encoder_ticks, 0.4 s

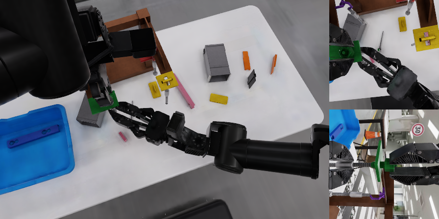R joints -36 -31 82 -82 -41 -28 -12, 488 76 201, 68 73 0, 73 -68 0, 13. L joints -119 19 -121 -93 53 48 -54, 491 76 296, 0 -1 -100, -99 14 0, 22. Camera 227 17 817, 33 -11 -94, -32 -95 0
1640,1693,2978,1112,1586,1731,1912,13,696,2266,672,991,2647,2597,1431,22

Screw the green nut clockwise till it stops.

1640,1693,2977,1112,1586,1731,1912,0,699,2299,648,975,2492,2404,1349,0
